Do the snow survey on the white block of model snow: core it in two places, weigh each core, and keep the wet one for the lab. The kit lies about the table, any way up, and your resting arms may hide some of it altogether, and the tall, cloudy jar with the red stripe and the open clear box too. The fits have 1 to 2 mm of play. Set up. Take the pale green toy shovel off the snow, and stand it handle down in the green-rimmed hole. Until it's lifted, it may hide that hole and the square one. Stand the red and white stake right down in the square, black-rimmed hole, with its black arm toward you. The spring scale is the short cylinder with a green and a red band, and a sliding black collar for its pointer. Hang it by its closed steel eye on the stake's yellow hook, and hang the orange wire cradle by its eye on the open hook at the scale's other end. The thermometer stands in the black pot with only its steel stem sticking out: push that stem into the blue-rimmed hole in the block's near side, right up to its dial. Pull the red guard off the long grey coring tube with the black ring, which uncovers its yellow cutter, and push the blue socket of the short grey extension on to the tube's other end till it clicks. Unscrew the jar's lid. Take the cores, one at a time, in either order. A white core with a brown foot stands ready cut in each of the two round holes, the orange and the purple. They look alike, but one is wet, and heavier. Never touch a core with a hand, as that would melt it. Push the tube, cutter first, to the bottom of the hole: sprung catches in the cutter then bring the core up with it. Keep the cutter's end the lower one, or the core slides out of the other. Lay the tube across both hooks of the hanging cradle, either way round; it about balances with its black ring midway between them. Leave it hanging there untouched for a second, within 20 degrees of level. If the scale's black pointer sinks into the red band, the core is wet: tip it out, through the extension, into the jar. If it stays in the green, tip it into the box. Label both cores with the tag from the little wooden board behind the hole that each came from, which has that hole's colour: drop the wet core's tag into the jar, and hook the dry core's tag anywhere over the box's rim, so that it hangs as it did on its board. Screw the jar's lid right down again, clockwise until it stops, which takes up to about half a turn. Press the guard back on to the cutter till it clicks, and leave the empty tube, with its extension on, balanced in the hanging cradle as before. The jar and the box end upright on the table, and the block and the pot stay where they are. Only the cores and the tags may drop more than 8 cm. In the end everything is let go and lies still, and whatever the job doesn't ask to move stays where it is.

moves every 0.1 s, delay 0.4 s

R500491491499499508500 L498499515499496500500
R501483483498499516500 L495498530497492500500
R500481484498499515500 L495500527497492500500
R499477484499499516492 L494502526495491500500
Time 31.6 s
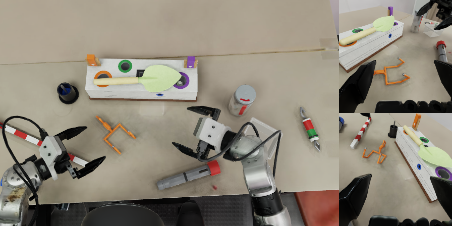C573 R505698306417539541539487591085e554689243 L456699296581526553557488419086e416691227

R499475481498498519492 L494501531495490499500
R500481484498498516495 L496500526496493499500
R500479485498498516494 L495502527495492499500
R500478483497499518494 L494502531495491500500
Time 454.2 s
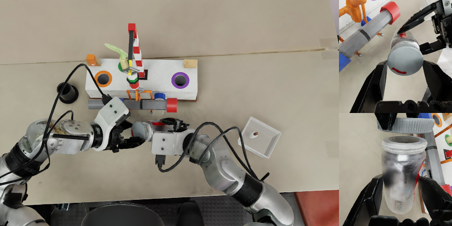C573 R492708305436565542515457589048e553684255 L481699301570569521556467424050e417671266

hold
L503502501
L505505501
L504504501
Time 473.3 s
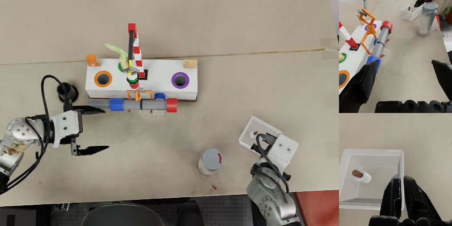C573 R567718298540564565585501448005e563676226 L463694302587546517515507401079e407663251

R498496502
R499498501
R500498501
R499498501
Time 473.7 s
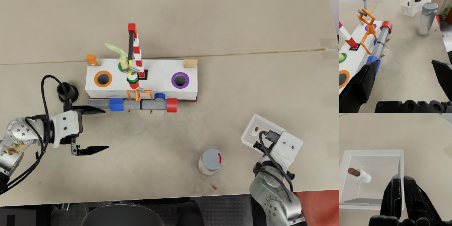C573 R567713298540564565585501448005e564672226 L463694302587546517515507401079e407663251

R499497502
R499497502
R499498502
R499498502
R499498502
R499498502
R499498501
R500498501
R500498501
R500498501
R500498501
R500498501
R491499507500491500496 L498500508500493499496
R481499513500483501496 L496500516500485498500
R475500518500477502496 L494500522500479497491
R475501518500476501496 L495499522500478497493
R475502517500476501496 L495499522500478497491
R475502516499476501496 L495500522500478497494
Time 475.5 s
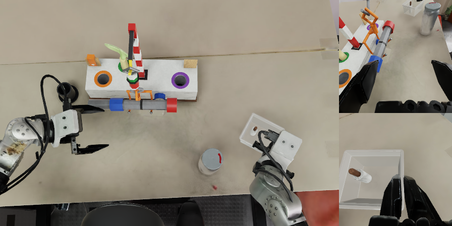C573 R564712300533565569589502455005e564671227 L462694305586545524523507403076e407662251

R476504515499477501496 L494500522501478497491
R477506515499477501496 L494500522501478497494
R486514509499485501496 L495500522500479497491
R494521503499493500496 L496501521500479497494
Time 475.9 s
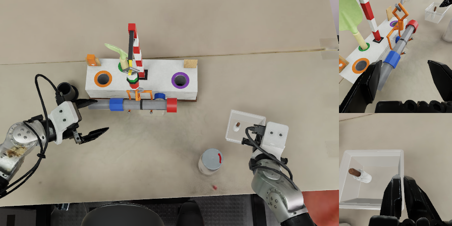C573 R556712306513565575598505479005e565670230 L460694312579543544545507411066e407662249

R499521499 L495501522500478497491
R500514501 L495500521501478497494
R501506502 L495499522501478497492
R501501503 L494499521501478497495
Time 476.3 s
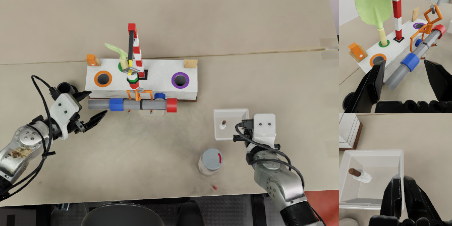C573 R549715311494565575600507502005e565670235 L457694320565540564568507427055e407663250

L494499522501479498495
L493500522501479498500
L493500521500480498500
L493501517500482499500
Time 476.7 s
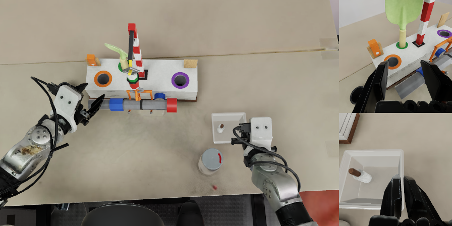C573 R549720311493565575600507503005e564673235 L455694328547537580585505448045e408667253

L494501514500485499500e512514511
L497501508500491500500e508511506
L498499507501493500500
L496497508502493501500
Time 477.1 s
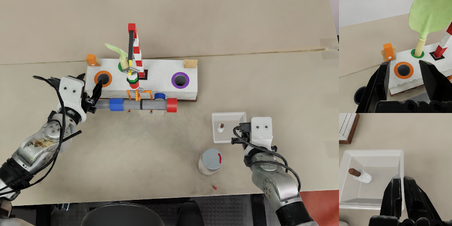C573 R549720311493565575600507503005e564673235 L453693336527535590596502471042e412671258

L499498509502492500500
L498497509502492500500
L499497509502492500500
L499497507501495500500
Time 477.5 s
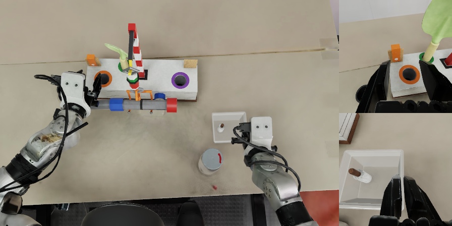C573 R549720311493565575600507503005e564673235 L451695339515536592599500483042e415675260

L501497504
L502498501
L504498500
L504498500
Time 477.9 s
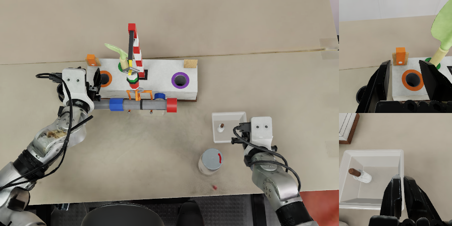C573 R549719311493565575600507503005e564673235 L450694342506536593600500493042e417677263

L505498500
L505498500
L505498500
L505498500
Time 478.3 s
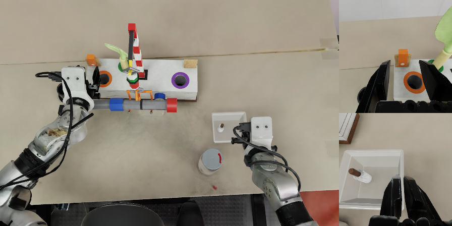C573 R549719311493565575600507503005e564673235 L449694342504535593600500495042e418677263

L505498500
L504498500
L503499500
L502499500
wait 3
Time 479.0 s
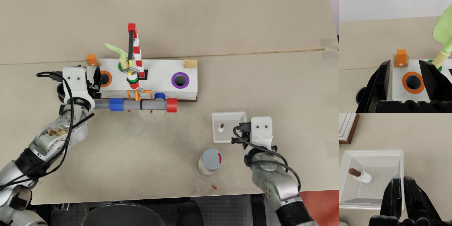C573 R549719311493565575600507503005e564673235 L450694343505535593600500495042e418677264

R500500500500500500518
R500500500500500500518
R500500500500500500514
hold
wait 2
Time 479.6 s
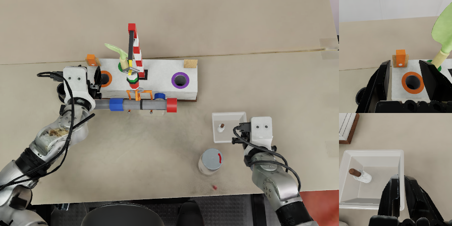C573 R549720311493565575600507503014e564673235 L450694343505535594600500495042e418677264

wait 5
R499500500500500500478
R499500500500500500478
R499500500500500500490
hold
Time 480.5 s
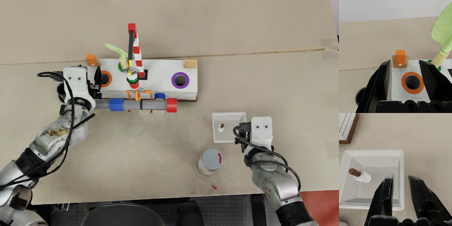C573 R549720311493565575600507503022e564673235 L450694343505535594600500494042e418677264

hold
hold
R500493500499498500496
R500485501499496500496
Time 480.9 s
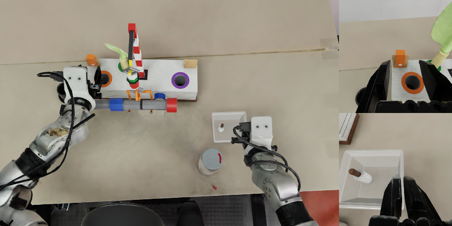C573 R549719311494565576600506503005e564673235 L450694343505535594600500494042e418677264

R499477503500495501496
R497473505501495502496
R498472505501495502496
R498473505501496502496
R498481504501497502496
R498489503
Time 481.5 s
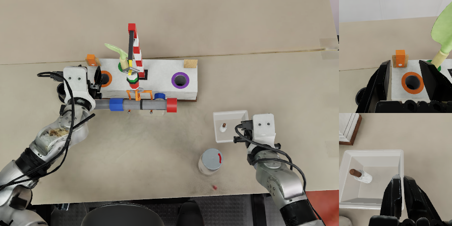C573 R549715311492566574600505507005e565670236 L450694343505535594600500494042e418677264

R499495502
R500496502
R501496502
R501496502
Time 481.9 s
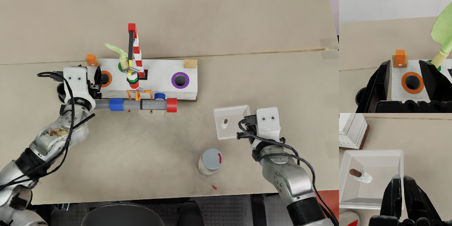C573 R549708312488566574599506511005e566665236 L450694343505535594600500494042e418677264

R501496502
R501496502
R501496502
R501497502
R501497501
R501497501
R500498501
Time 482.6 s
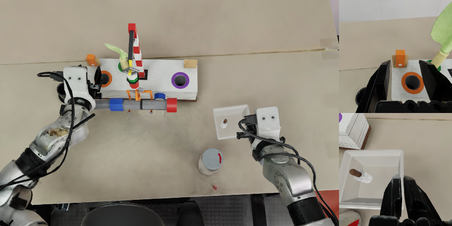C573 R549708312487566574599506512005e566665237 L450694343505535594600500494042e418677264

R500498501
hold
R500498501
hold
hold
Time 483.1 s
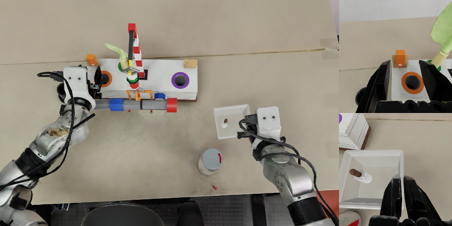C573 R549708313487566574599506512005e566665237 L450694343505535594600500494042e418677264

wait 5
R497491503500493500496
R494482506500486500496
R493477506500482499496
R494480504499481498496
R494481504498481498496
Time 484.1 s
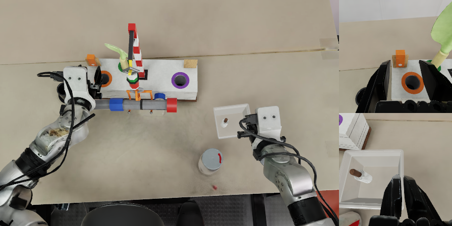C573 R549707313486565574599507513005e566664237 L450694343505535594600500494042e418677264

R495482504498481498496
R496484503497481498496
R497485502497481498496
R495487500497482498496
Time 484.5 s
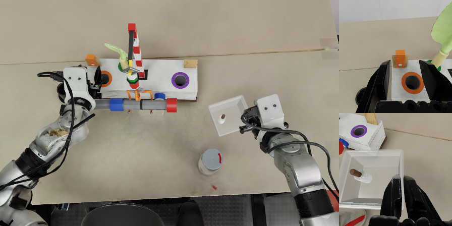C573 R544696317467563570593507537005e566659241 L450694343505535594600500494042e418677264

R492491497497482498496
R487493494497481498496
R483494492498481498496
R477497487498481498496
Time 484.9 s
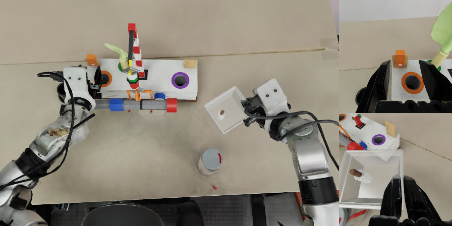C573 R541686319451563561581506559005e565656247 L450694343505535594600500494042e418677264

R472499484498480498496
R467499481499479499496
R465499481499479499496
R465499480500480499496
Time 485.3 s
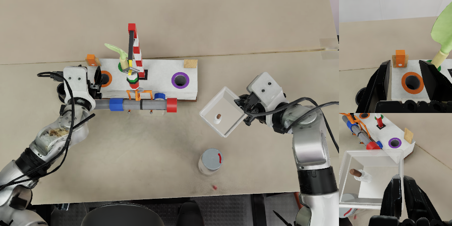C573 R536683317441564549567506574005e564655250 L450694343505535594600500494042e418677264

R464499480500480499496
R463501479499480499496
R461503480499480499496
R475505487499487499496
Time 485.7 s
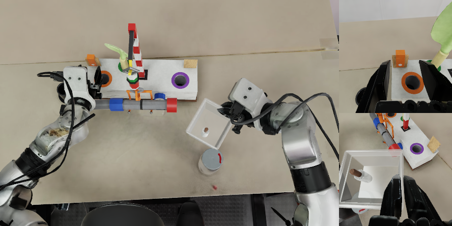C573 R525681311431565533548506588005e563655252 L450694343505535594600500494042e418677264

R476509488499489499496
R472511488499489499496
R475509490500491499496
R475513492500493499496
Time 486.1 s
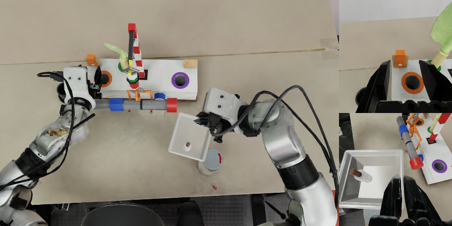C573 R512680304425564516526506596005e561657256 L450694343505535594600500494042e418677264

R472517492500494499496
R476515493500495499496
R477516493500496498496
R473519494500495499496
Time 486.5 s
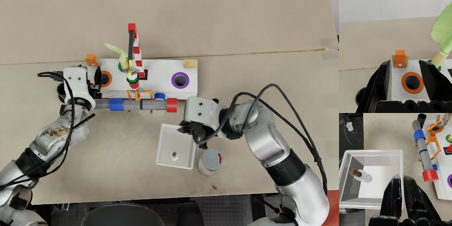C573 R503683300424564506514507599005e559659259 L450694343505535594600500494042e418677264

R476516494500495499496
R476517494501496499496
R473519493501496498496
R476516493500496499496
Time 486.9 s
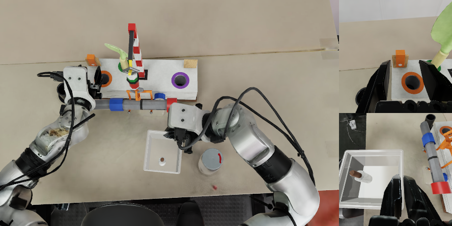C573 R494688298423564502508507599005e557662263 L450694343505535594600500494042e418677264

R481519496500497498496
R481523496501497498496
R480528496501496499496
R485530497
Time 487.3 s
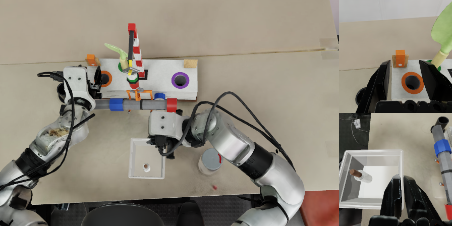C573 R484694295423564497502508600005e552668267 L450694343505535594600500494042e418677264

R490530499
R491529499
R494519500
R494517499
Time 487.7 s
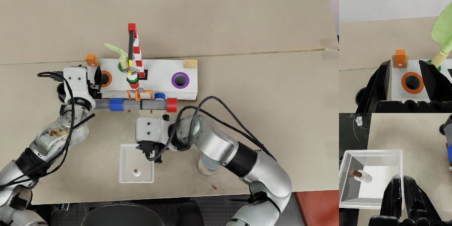C573 R478702294424565495499508600005e548672269 L450694343505535594600500494042e418677264

R495515499
R494516498
R495512498
R495510497
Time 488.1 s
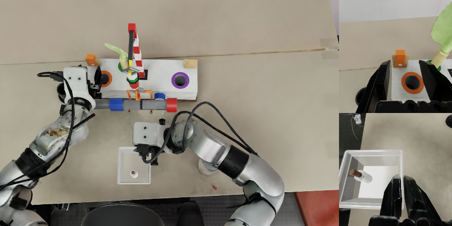C573 R477710294424565495500507600005e546676268 L450694343505535594600500494042e418677264

R496510497
R496510497
R496507497
R496506497
